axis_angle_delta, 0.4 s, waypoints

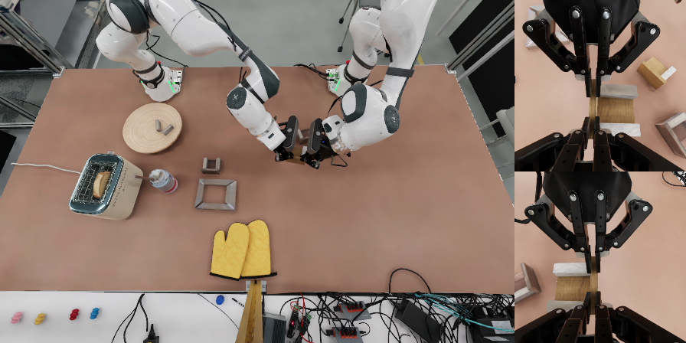R 478 153 181, 14 54 -83, 97 -22 2, 10. L 491 207 183, -9 -46 -88, -98 22 -1, 10. Camera 828 28 931, -35 -1 -94, 0 100 -1

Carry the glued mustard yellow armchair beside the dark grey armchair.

right position: -0.7 -7.0 0.4; rotation: 0.69 0.36 0.63 1.3; gripper: 0.0
left position: -0.8 -7.0 0.1; rotation: -0.81 0.53 0.25 1.9; gripper: 0.0
